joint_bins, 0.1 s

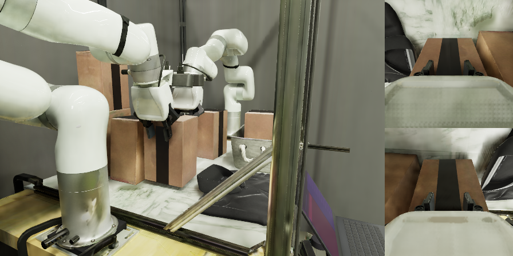R joints 2 25 -80 -1 29 -2, -17 142 178, 0 43 -90, -100 -4 -2, 50. L joints -7 -71 -5 4 58 -11, -21 283 179, 3 -30 -95, 100 4 2, 51. Camera -413 853 330, 44 -88 -19, -90 -44 0

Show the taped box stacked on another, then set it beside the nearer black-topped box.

128 129 128 128 127 128 144 128 127 129 128 128 128 142
